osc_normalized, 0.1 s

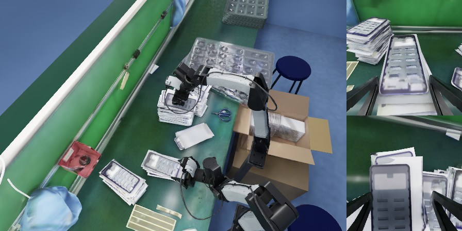R 488 -251 179, 48 -10 -87, 9 -98 16, 97. L 342 99 108, 94 1 -35, 3 -100 4, 82. Camera 221 440 1075, 22 -52 -83, -92 -39 0

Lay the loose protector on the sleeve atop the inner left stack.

[-0.050, 0.016, -0.029, -0.016, 0.002, -0.007, -1.00, 0.000, 0.000, 0.000, 0.000, 0.000, 0.000, -1.00]
